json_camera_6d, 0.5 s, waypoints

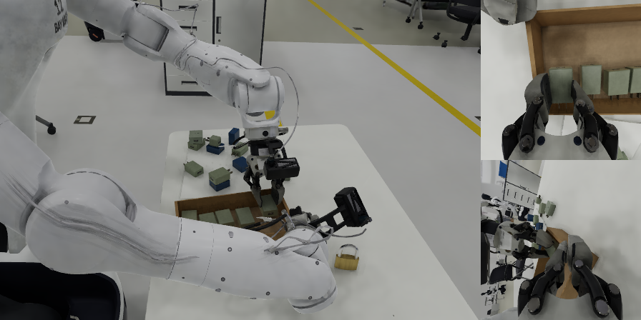R 133 123 789, 18 -18 97, 44 90 8, 0. L 63 96 861, 10 99 14, -98 12 -17, 35. Camera 612, 0 -83 -55
{"right": {"position": [0.133, 0.123, 0.789], "rotation": [0.882, -0.409, -0.234, 0.438, 0.895, 0.083], "gripper": 0.000}, "left": {"position": [0.063, 0.096, 0.861], "rotation": [0.183, 0.122, -0.976, -0.978, 0.122, -0.168], "gripper": 0.035}}

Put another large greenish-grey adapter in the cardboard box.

{"right": {"position": [0.128, 0.130, 0.792], "rotation": [0.890, -0.401, -0.218, 0.425, 0.902, 0.075], "gripper": 0.000}, "left": {"position": [0.049, 0.122, 0.874], "rotation": [0.189, 0.124, -0.974, -0.978, 0.110, -0.176], "gripper": 0.020}}
